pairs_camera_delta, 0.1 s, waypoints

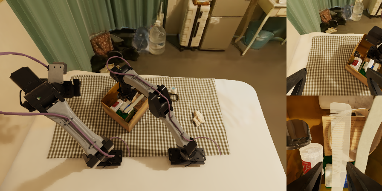R -94 20 966, 3 56 83, 82 46 -33, 36. L -317 -52 638, -3 -34 94, 100 2 4, 90. Camera 935, -2 -56 -83

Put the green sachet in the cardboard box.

R: position x=+7 y=-38 z=-56 rotation rx=+4.2 ry=-4.5 rz=+1.8 grip=-1 | L: position x=+1 y=+0 z=-1 rotation rx=-0.5 ry=-0.3 rz=+0.2
